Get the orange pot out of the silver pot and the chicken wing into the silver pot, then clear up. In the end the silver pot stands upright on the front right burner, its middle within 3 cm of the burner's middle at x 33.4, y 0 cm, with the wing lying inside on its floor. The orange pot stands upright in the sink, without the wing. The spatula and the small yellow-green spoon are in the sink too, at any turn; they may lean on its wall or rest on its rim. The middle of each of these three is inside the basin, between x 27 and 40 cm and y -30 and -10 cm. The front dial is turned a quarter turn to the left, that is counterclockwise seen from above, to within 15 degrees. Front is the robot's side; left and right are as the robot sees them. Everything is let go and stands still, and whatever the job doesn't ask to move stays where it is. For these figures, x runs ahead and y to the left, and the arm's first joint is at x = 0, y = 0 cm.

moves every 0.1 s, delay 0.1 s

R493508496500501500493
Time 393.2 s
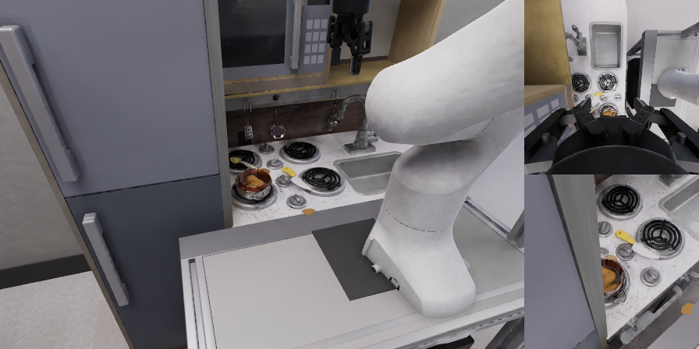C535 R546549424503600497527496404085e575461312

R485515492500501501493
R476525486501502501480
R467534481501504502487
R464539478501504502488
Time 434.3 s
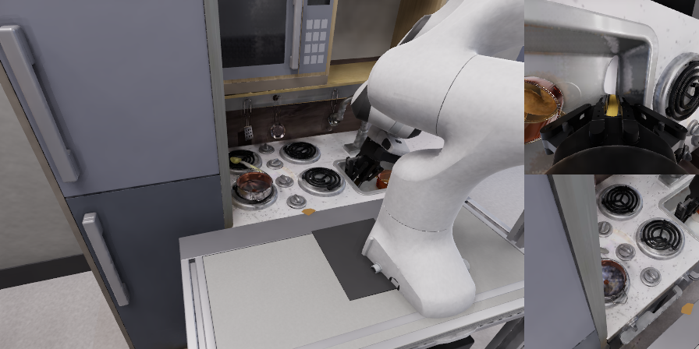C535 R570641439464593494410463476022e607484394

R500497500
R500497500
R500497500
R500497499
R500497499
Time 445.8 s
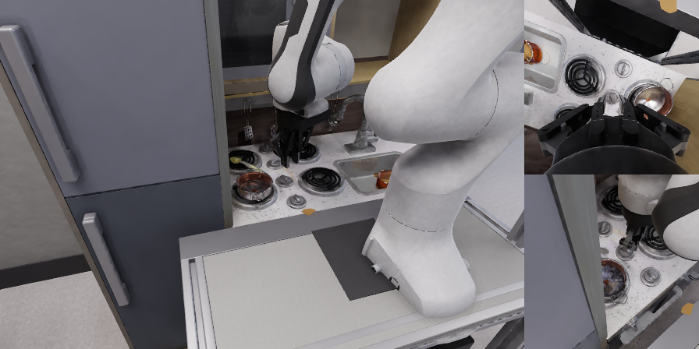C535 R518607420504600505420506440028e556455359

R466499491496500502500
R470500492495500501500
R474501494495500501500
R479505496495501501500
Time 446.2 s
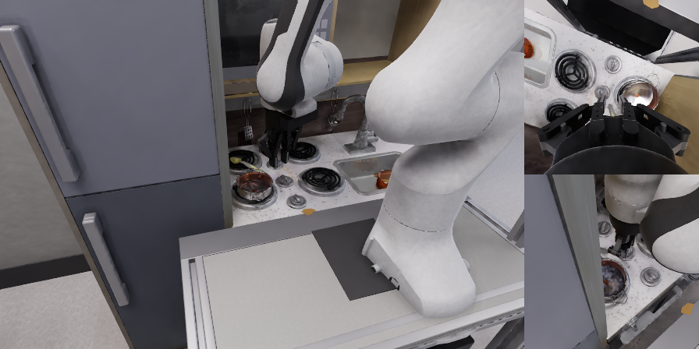C535 R511606417502600505421505438028e554455359

R482509496495501501500
R484512496495501501500
R483515496495501501500
R482516497495500501500
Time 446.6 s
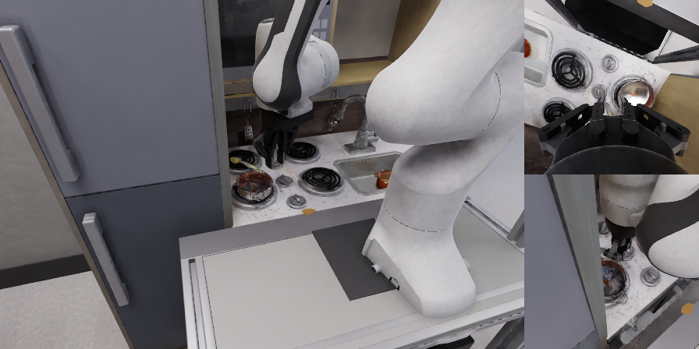C535 R509606416502600505421504439028e554455359

R482516499496500502500
R483514500496500502500
R485512501497500502500
R487510502497499501500
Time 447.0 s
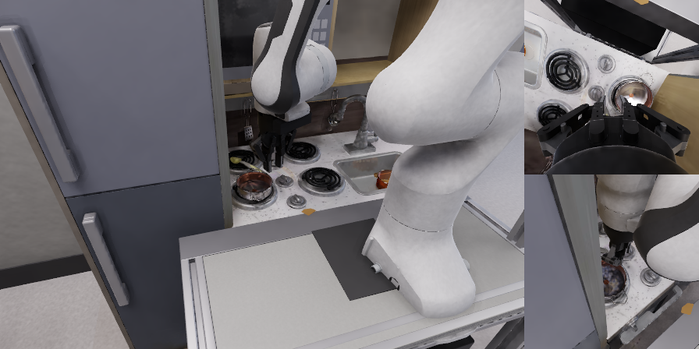C535 R508608415502600503421503439028e553456361

R488509502
R488508503
R488508502
R490508502
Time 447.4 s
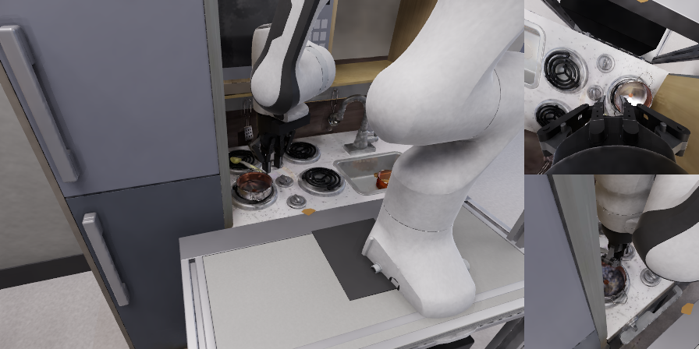C535 R507608416502600503421503438028e553456363

R493507501
R497505500
R500502500
R502499500
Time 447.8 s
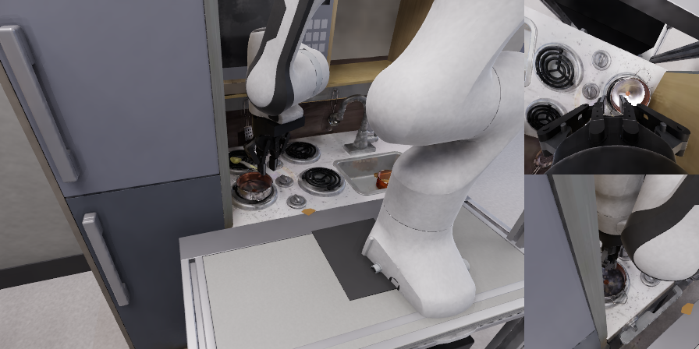C535 R504611416501600500421501438028e551457367

R503497500
R502497500
R502497500
R502497500
R502497500
R502497500
R502497500
R502497500
R502501500
R503505500
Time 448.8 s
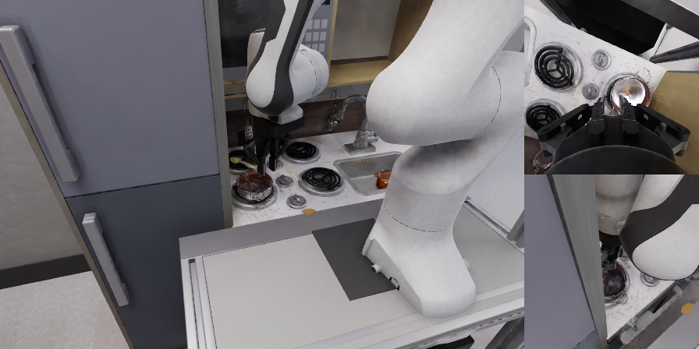C535 R504611416501600500421501438028e551457368

R503509499
R502511498
R500512497
R499515496
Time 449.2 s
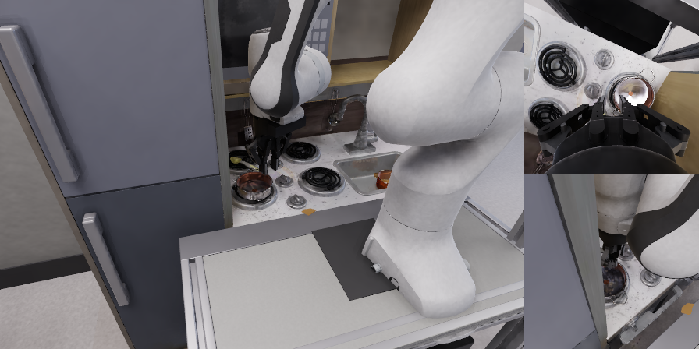C535 R505611417502600502422503438028e551457368

R498517496
R497518496498501501500
R497516496497501502500
R497514496497501502500
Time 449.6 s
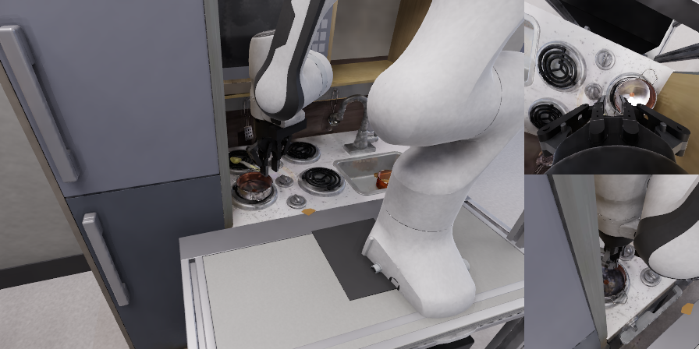C535 R506612417502600503422503438028e551458369

R496511497498501501500
R497510497
R497510498
R497509498
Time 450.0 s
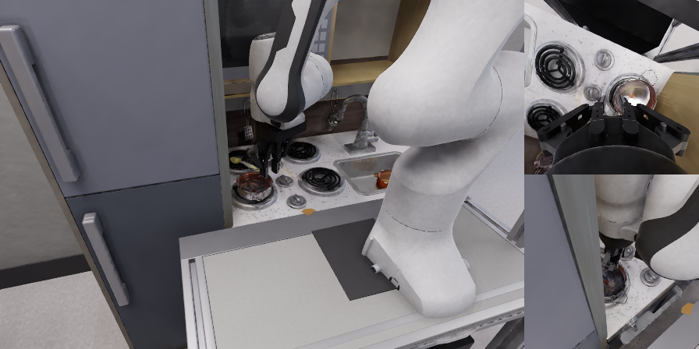C535 R506613416502600502422503438028e551458371

R497507499
R497504500
R497501502
R498499503
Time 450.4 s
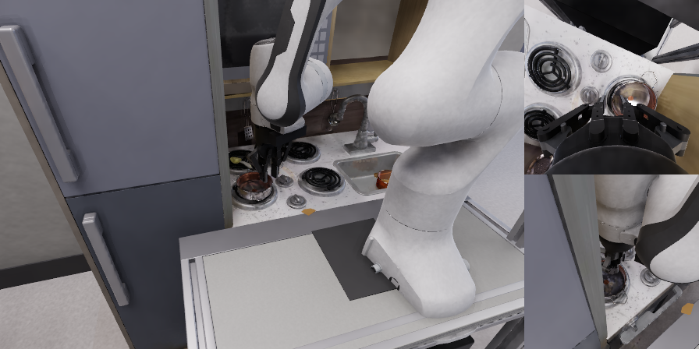C535 R505616415501600501421501438028e550459373

R499498503
R500498501
hold
R502499499
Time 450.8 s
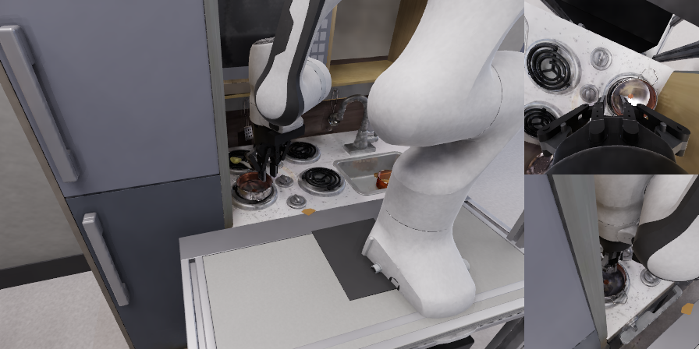C535 R504616416501600501421501438028e550460374

R502499499
R502499499
R502499499
R502499499
R502499499
R502499499
R502499499
R502499499499500500472
R502499499500500500472
R501499499500500500473
R501499499500500500488
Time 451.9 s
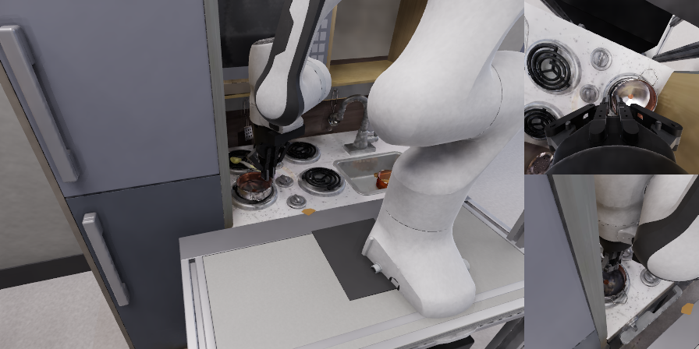C535 R505616416501600501421501438009e550460374

R501499499500500500494
R501499499500500500494
R501499499500500500494
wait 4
R501497499
R501495499
R501490499
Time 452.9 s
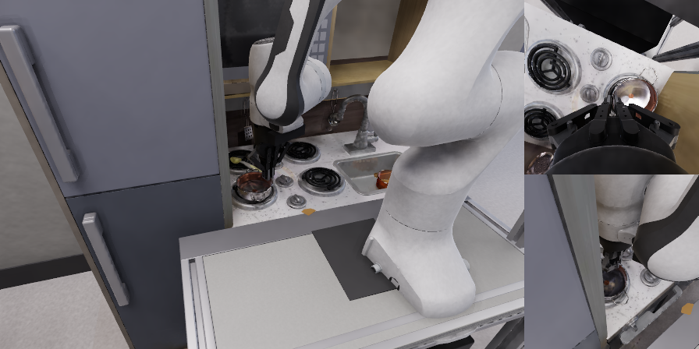C535 R505616416501600501421501438006e550460373

R500485500
R500483501
R500483503
R500487503
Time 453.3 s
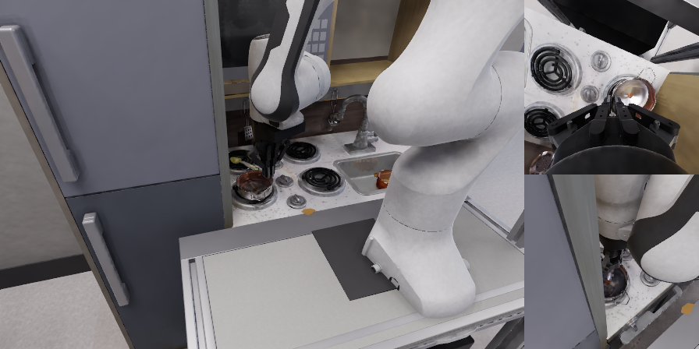C535 R505613415501600500421501439006e551458370

R500492503
R500495502
R500497502
R499498502
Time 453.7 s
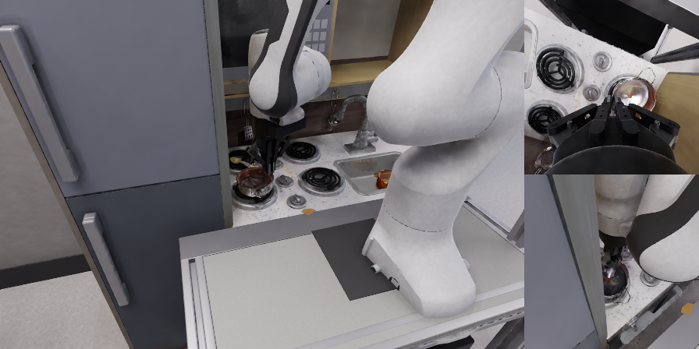C535 R505611415501600501421502439006e551457367

R499498503
R498497503
R498498503
R498498502
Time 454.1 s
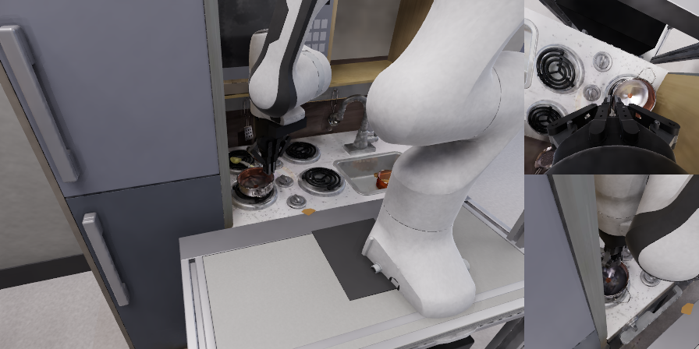C535 R505611416501600501421501438006e551457367

R499499501
hold
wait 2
R507500503
R514500506
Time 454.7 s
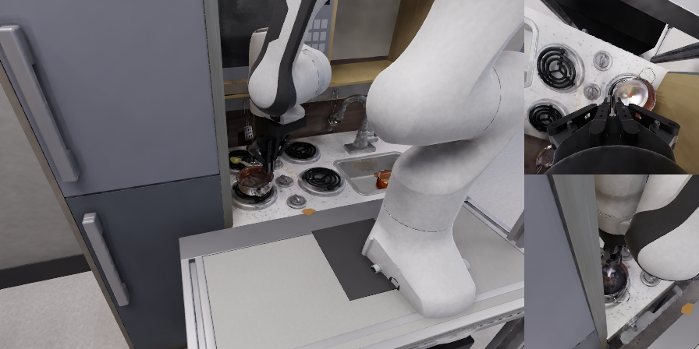C535 R505610416501600501421501438006e552457366

R528500510
R539500514
R547500515
R538499512
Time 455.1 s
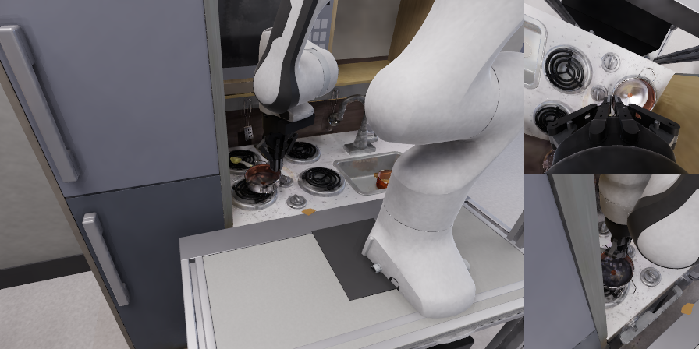C535 R512610419501600500421501438006e553457367

R537499511
R537499511
R542499513
R534499511
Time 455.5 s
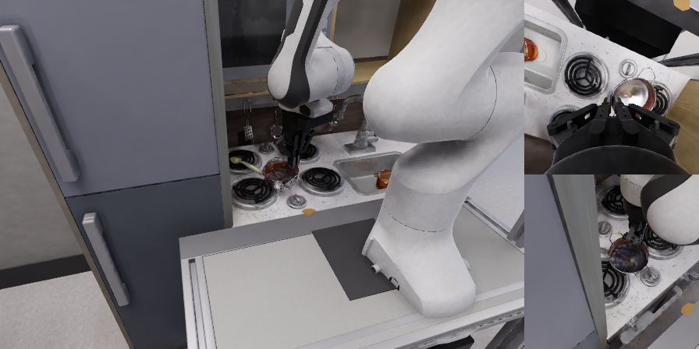C535 R523610423501600500421501438006e556456366

R536500512
R537500513
R542500514
R534500511
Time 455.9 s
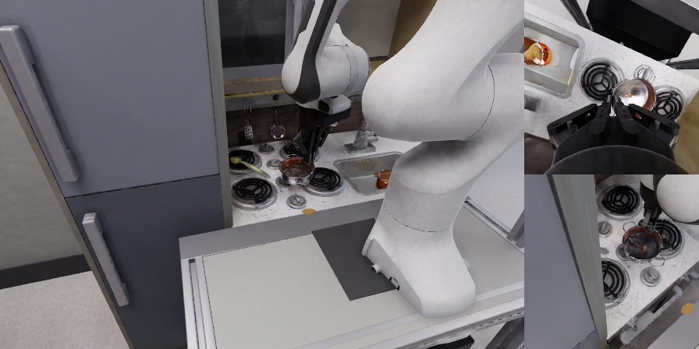C535 R534610427501600499421501438006e559456366

R533500511
R530501510
R529501510
R527501510
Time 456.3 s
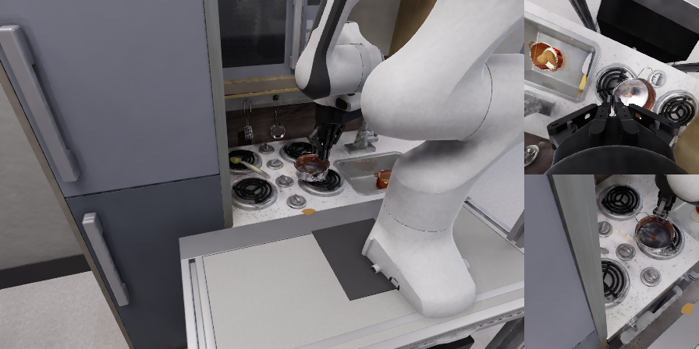C535 R544610431501600499421500438006e561456366

R523501510
R515501508
R510505507
R506508507
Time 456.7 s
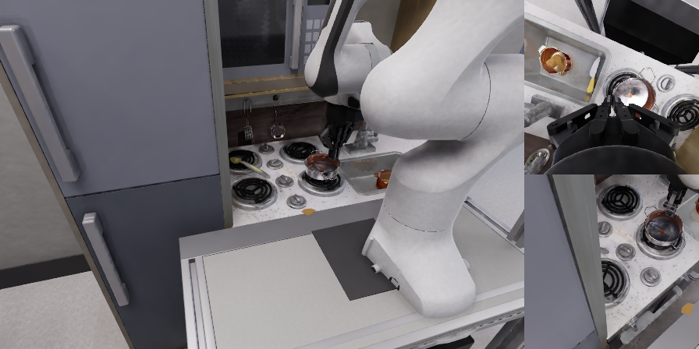C535 R551610432501600499421500438006e563456367

R505511506
R505512505
R504515504
R503518503
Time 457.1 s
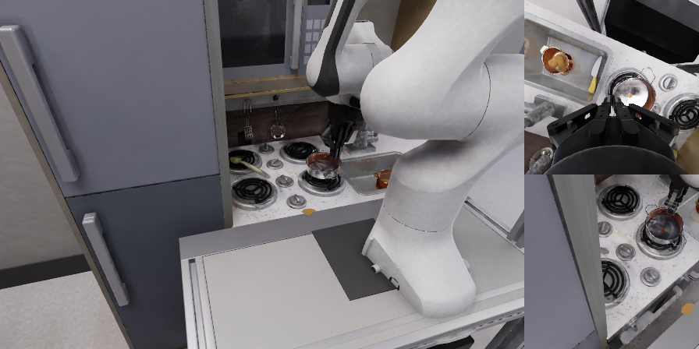C535 R552610433501600500421501439006e563456367

R503518503
R502518503
R502518503
R502516504
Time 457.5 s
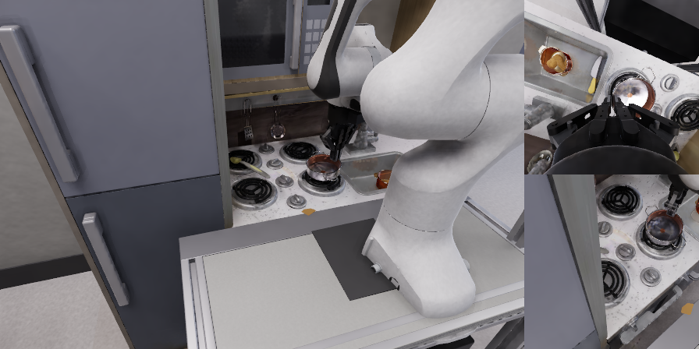C535 R552611433500600500421501439006e563456369

R502514504
R501512504500499500519
R501511504500499500519
R501511505500499500519
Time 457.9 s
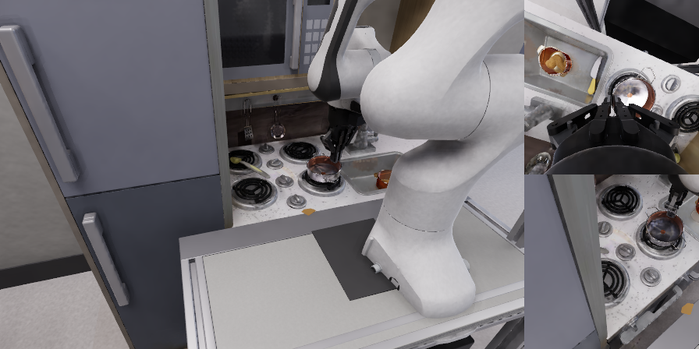C535 R552612433500600500421500439011e563457370

R501511505500499500509
R501511504
R501509504
R499506503
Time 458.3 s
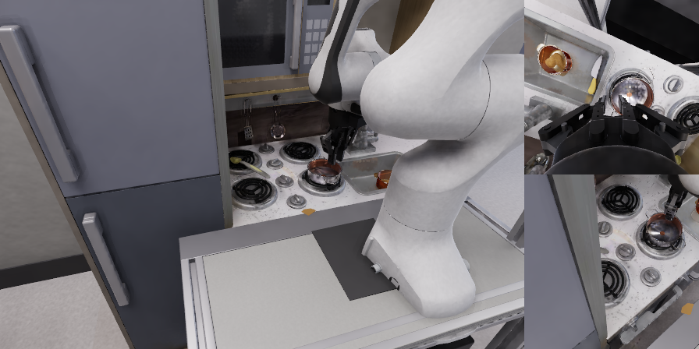C535 R553614433500600501422501438025e563458372

R499503502
R498499501
R499497500
R499496499
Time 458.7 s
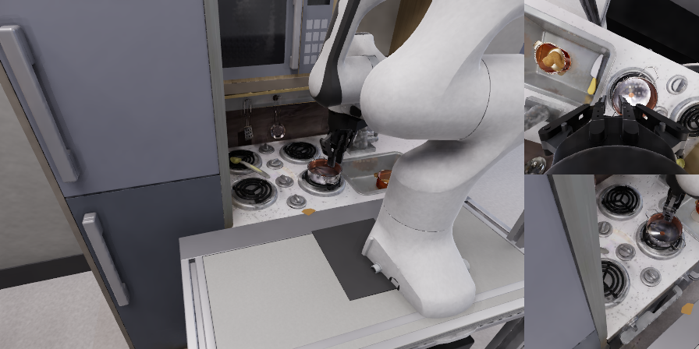C535 R553616434500600500422500438025e564459376

R499497498
R499497498
R499497498
R499497498
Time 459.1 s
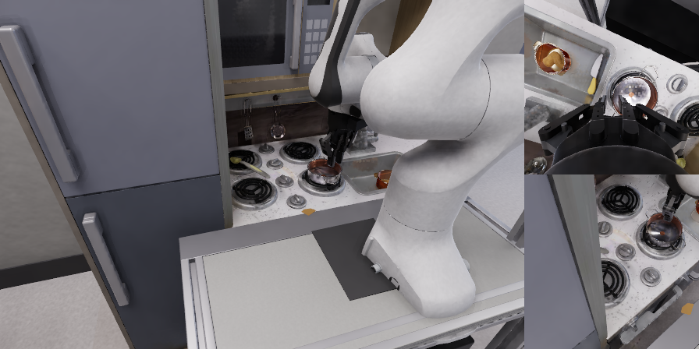C535 R553616434500600500421500438025e564459376

R500497498
R500497498
R501497498
R501497498
R501497498
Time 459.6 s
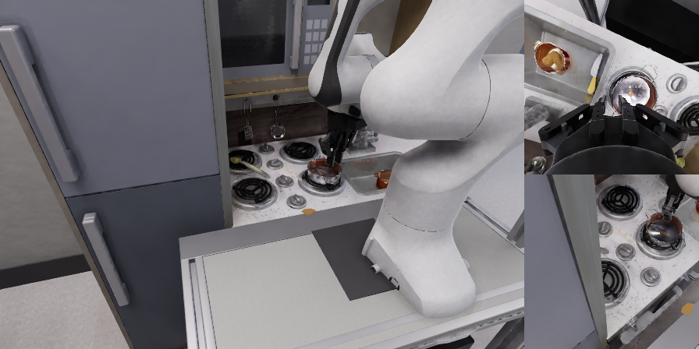C535 R552616434500600500421500438025e563459375

R501498497
R501499497
R501500498
R500500499
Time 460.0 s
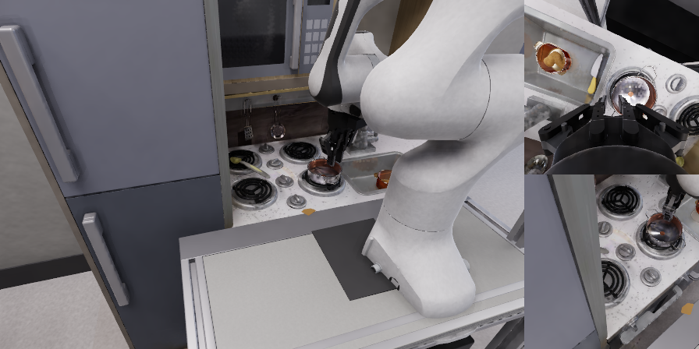C535 R553615434500600501421501438025e563458374

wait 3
R500495500
R500490500
R490484493499503499500
R480479485499506499500
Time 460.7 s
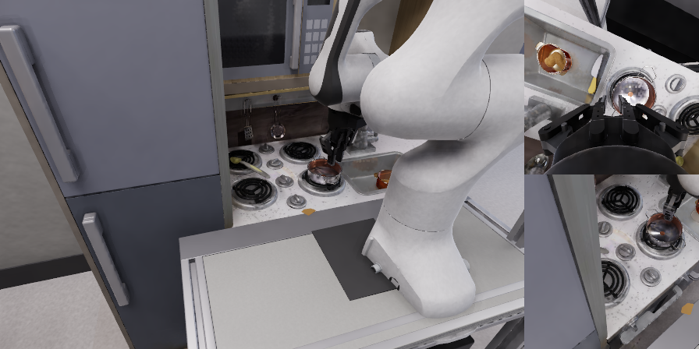C535 R553614434501600501421501438025e563458373

R468483476498508499500
R460488470498510499500
R459493467497511499500
R461498467497511499500
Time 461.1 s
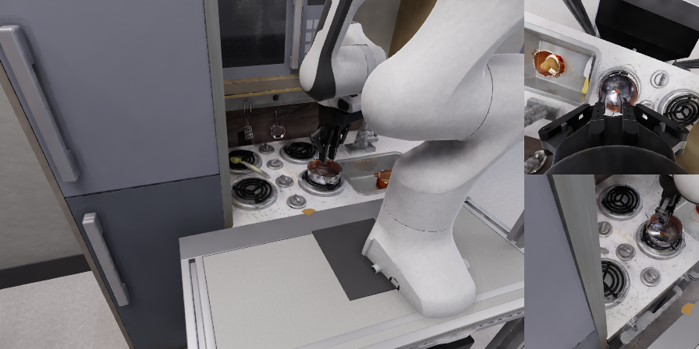C535 R544610429503600499417502444025e561456365

R462500467496511499500
R465502470496511499500
R467505468496511499500
R469507466495510498500
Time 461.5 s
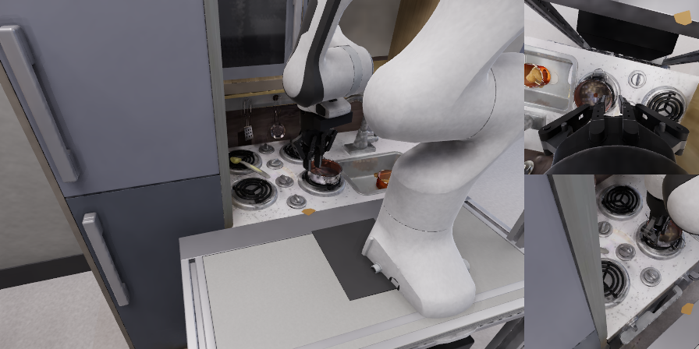C535 R533610419504600496412502453025e558455361

R474508468495509498500
R479512470495507499500
R484514474495506499500
R487517477495505500500
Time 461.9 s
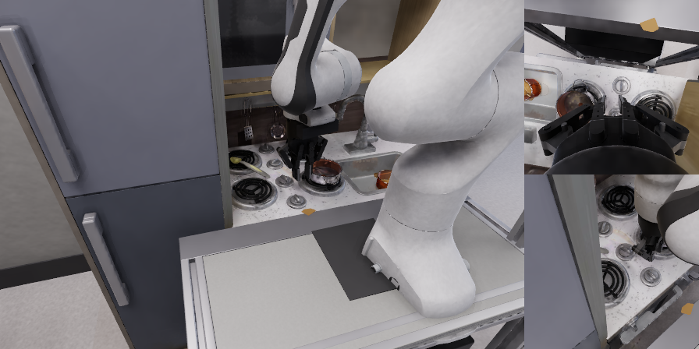C535 R526612410507600493409504460025e556455360

R488518481495505500500
R489520486495504501500
R489520491496503501500
R490521495497501502500
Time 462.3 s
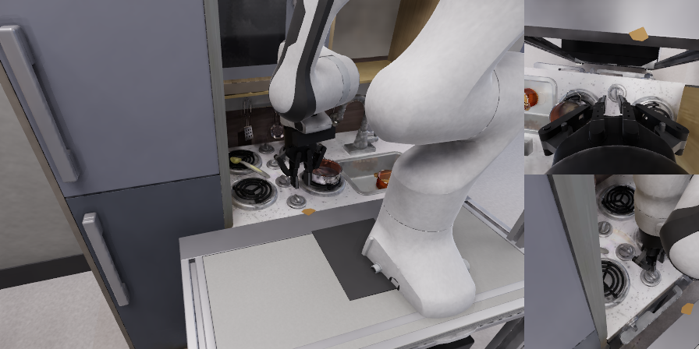C535 R525614405509599490407505463025e555455361

R490521497
R491518499
R492518500
R493518501
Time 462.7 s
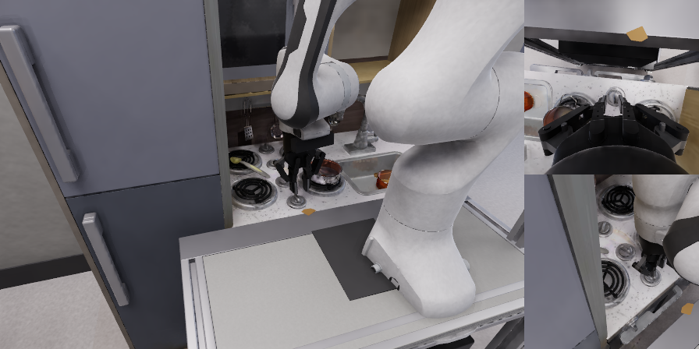C535 R525617403509599490407504464025e554456365

R492517502
R492515502
R491513502e491508520
R491511503e491507517
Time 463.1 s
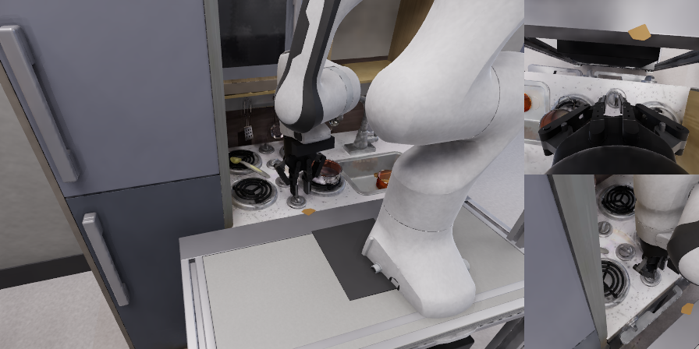C535 R525619403508599490407504464025e553457368

R490510503
R490509503
R493509502
R496508501
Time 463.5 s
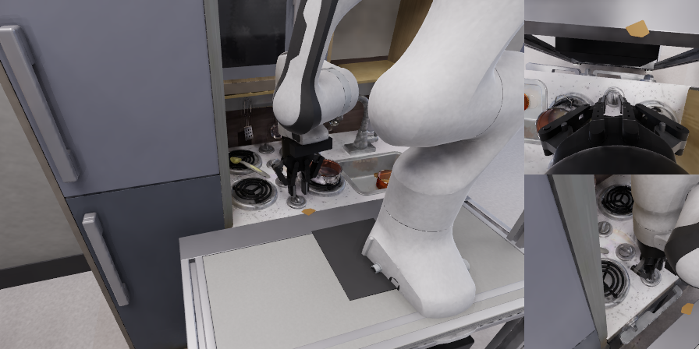C535 R524620403508599490407504464025e552458369

R499507500
R500504500
hold
R500498500
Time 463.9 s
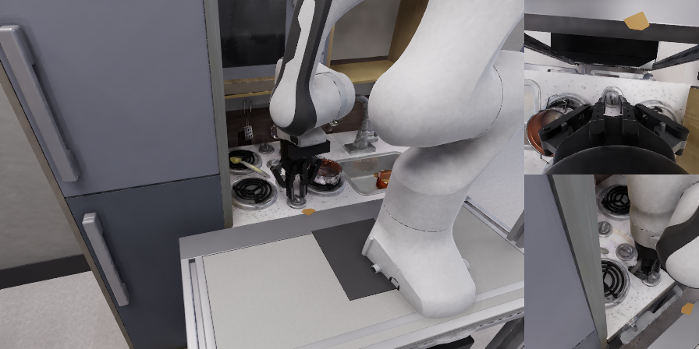C535 R523622404507599488407502464025e551459373

R500496500
R500496500
R501496500
R501496500
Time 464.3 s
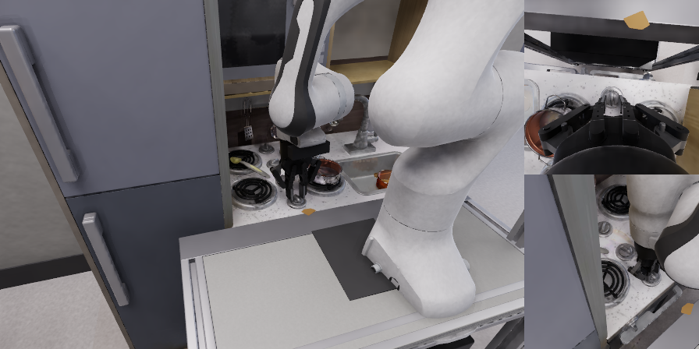C535 R523622404507599488407502464025e551460374

R501496500
R501496500
R501496500
R502497500501500499485
R502497499500500499485
R502498498500500499486
R503499497
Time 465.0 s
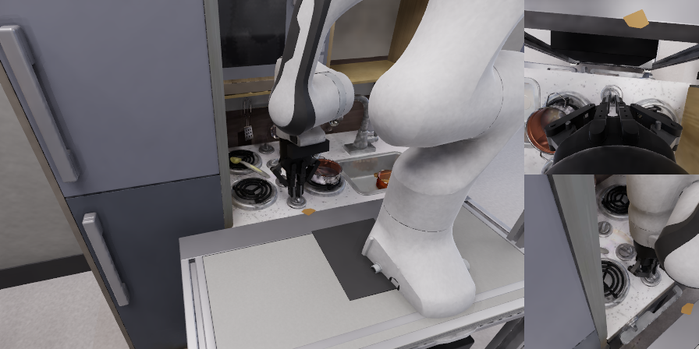C535 R523622404506599488407502464011e551459373

R502500496
R502500496
R502500496
R502500497
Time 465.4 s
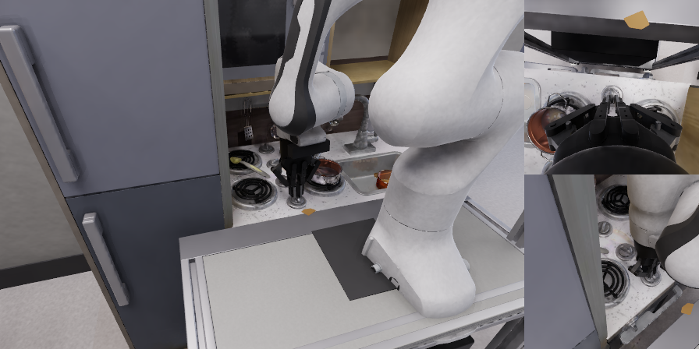C535 R523622404507599488407502464011e551459373

hold
hold
R500499501500496500500
R500500501500490501500
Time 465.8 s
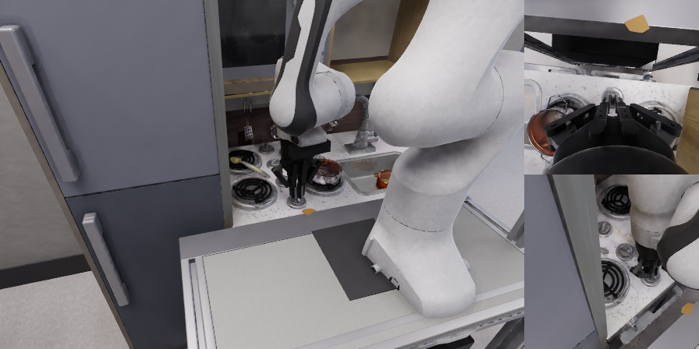C535 R523622403507599488407502463011e551459372

R500500501499478503500
R500500501498467504500
R500500501497460505500
R500500501497457505500
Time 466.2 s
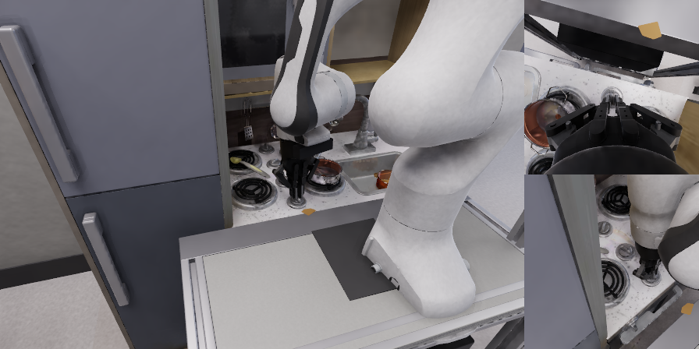C535 R523621403507599488417500445011e551459372

R500500501497455505500
R500501501497455506500
R500501501497455506500
R500501501497455506500
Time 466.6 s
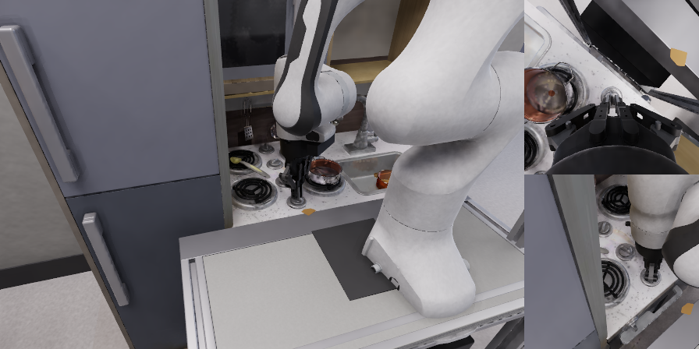C535 R523621403507599488448494415011e552459372

R500501501497455506500
R500501501497455506500
R500502501497455506500
R500502501497455506500
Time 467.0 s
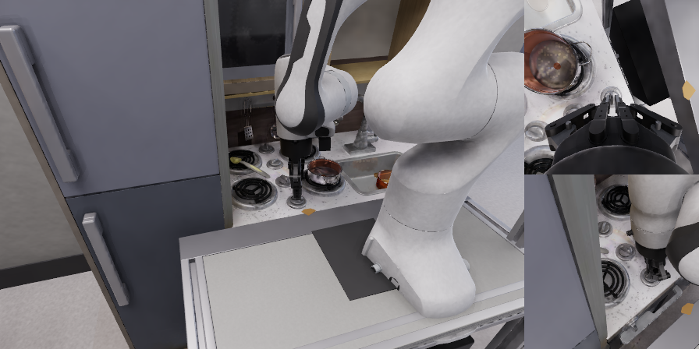C535 R523621403507599489491489401011e553459373

R499502501498464505500
R499502501498473504500
R499502501499483503500
R499503501499490502500
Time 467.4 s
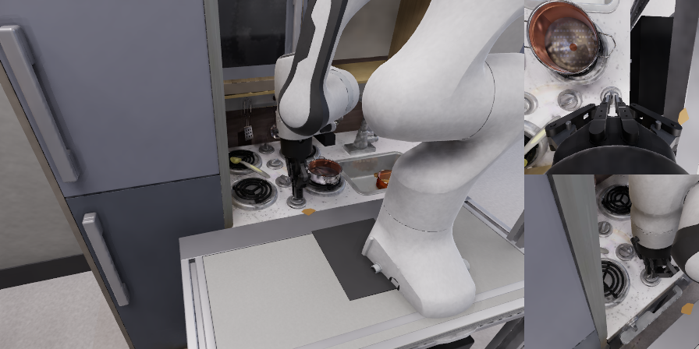C535 R523621403508599490525488404011e554459373

R499503501499494502500
R499503501499496502500
R499503501499497502500
R499503501499498502500
